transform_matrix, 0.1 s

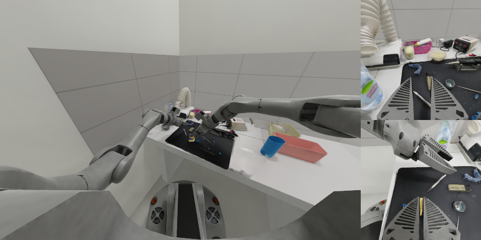R 387 -53 67, 35 52 -78, 83 -55 1, 7. L 521 -7 94, 65 -54 -53, -63 -77 0, 49. Base. Camera -238 26 561, 87 1 -50, 0 -100 -1
right matrix: 0.430 0.833 0.349 0.387 0.654 -0.554 0.516 -0.053 0.623 0.006 -0.782 0.067; gripper: 0.007
left matrix: 0.412 -0.634 0.655 0.521 -0.338 -0.774 -0.536 -0.007 0.846 0.000 -0.533 0.094; gripper: 0.049
base: 0.000 0.000 0.000

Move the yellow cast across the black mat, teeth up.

right matrix: 0.557 0.699 0.448 0.404 0.550 -0.715 0.432 -0.054 0.622 0.006 -0.783 0.065; gripper: 0.003
left matrix: 0.410 -0.633 0.657 0.525 -0.340 -0.775 -0.534 0.000 0.846 -0.004 -0.533 0.100; gripper: 0.050
